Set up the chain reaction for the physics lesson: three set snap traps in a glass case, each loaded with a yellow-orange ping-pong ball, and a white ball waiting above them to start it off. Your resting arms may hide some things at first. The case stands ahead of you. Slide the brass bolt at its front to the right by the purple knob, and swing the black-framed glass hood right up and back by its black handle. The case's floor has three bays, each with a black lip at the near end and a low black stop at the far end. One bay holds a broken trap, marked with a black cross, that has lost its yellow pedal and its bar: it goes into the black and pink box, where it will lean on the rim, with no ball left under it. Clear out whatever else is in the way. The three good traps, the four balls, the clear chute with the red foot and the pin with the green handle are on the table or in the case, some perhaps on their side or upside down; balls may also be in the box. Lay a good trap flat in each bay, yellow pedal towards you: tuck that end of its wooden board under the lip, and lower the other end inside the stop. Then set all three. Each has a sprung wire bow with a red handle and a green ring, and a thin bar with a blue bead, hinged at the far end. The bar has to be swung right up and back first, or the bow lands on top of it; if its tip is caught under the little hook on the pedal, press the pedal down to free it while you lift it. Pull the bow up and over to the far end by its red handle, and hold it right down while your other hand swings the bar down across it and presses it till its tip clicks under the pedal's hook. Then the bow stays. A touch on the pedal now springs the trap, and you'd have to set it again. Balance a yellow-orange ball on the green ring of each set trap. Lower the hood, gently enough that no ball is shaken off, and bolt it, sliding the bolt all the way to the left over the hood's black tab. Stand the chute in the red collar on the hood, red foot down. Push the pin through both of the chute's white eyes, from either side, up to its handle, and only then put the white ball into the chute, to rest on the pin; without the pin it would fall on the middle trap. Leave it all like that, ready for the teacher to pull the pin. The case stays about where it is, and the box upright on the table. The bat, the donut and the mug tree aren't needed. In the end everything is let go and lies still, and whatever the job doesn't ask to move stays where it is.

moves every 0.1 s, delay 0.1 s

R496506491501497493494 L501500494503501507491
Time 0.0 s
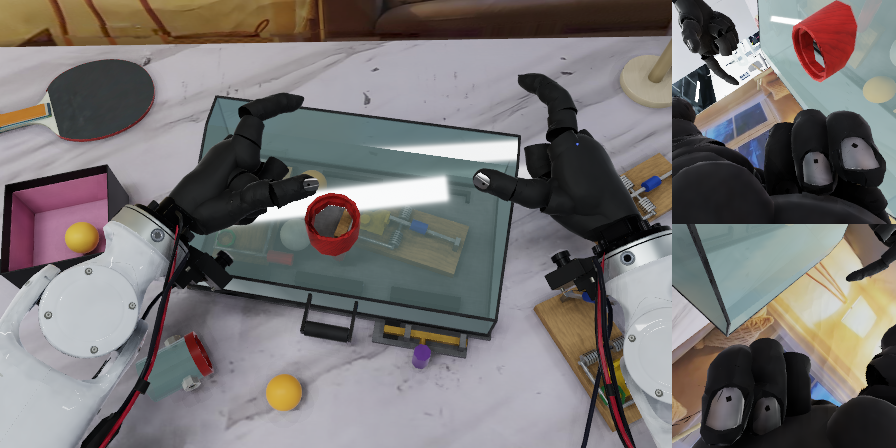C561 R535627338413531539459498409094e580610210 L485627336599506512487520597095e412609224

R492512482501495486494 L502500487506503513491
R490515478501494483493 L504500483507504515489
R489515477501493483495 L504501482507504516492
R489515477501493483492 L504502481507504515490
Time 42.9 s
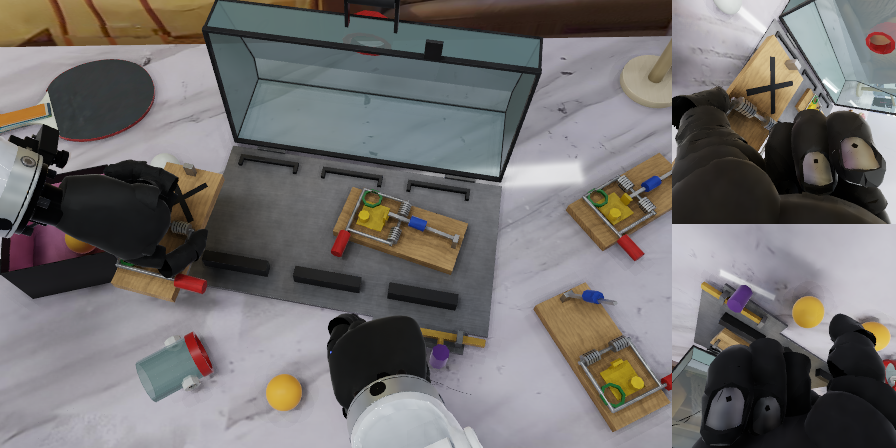C561 R502655291500600500480500402055e573613210 L445638329513586549596501473063e382562249

L476499473499502500490
L476499472498502500490
L476498473498502500490
L477498474499502501490
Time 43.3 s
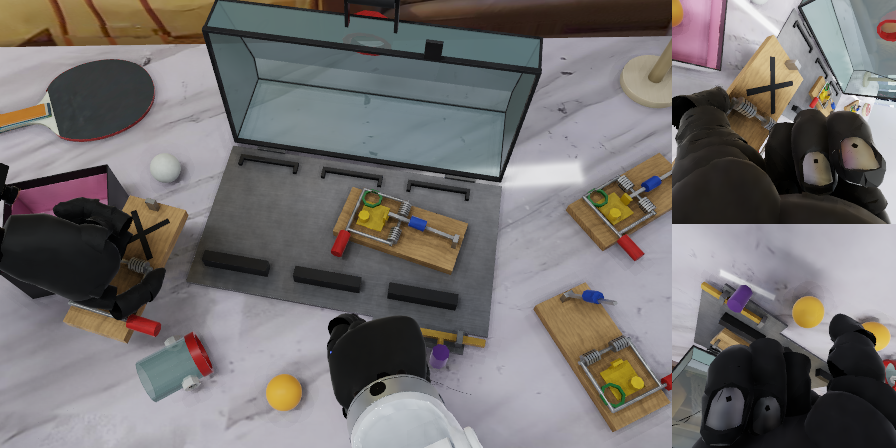C561 R502655291500600500480500402055e573613210 L435638318514588546595500470063e376559241

L476499474499502501490
L477499472499502500490
L476499472498502500490
L477505473498502501490
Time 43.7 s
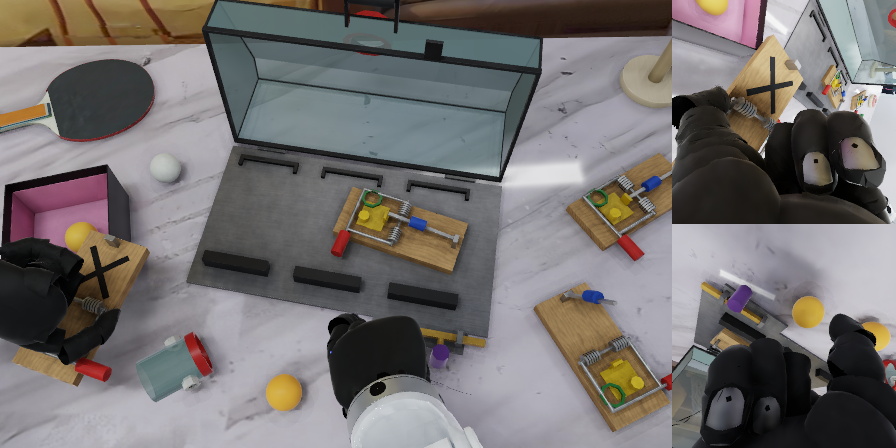C561 R502655291500600500480500402055e573613210 L426638307515588544594500467063e372555232

L477510476499502501490
L480512476
L487522486499501500490
L493531495
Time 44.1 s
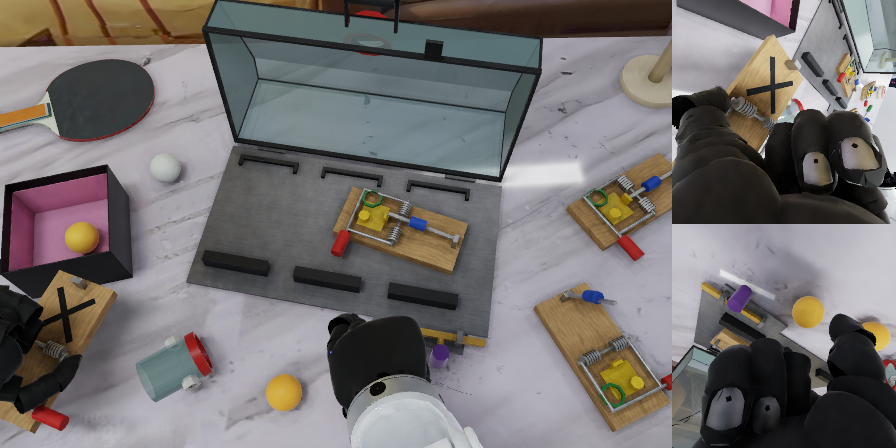C561 R502655291500600500480500402055e573613210 L417643297516589542593501464063e370553227

L498532498
L498522499
L498517500
L499515502
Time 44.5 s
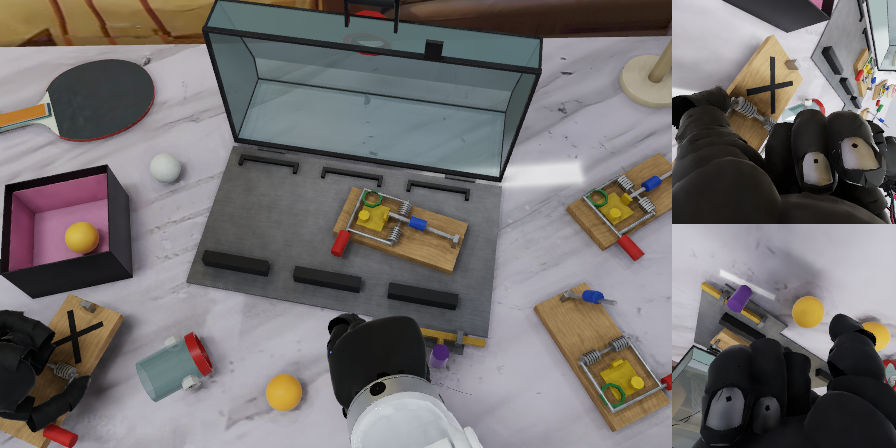C561 R502655291500600500480500402055e573613210 L416654296516590542593500464062e372557230

L500515501
L500512501
L499507502
L499505502
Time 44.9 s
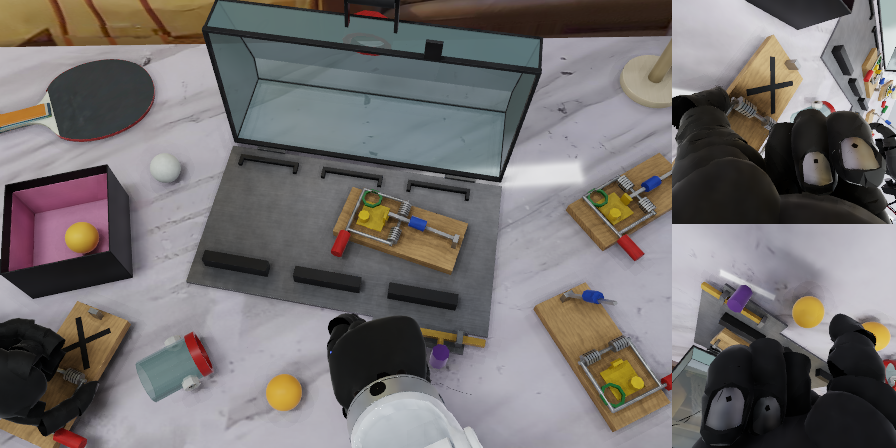C561 R502655291500600500480500402055e573613210 L416659296516590541593500464062e373560232

L499506502
L500507502
L500507502
L500506502
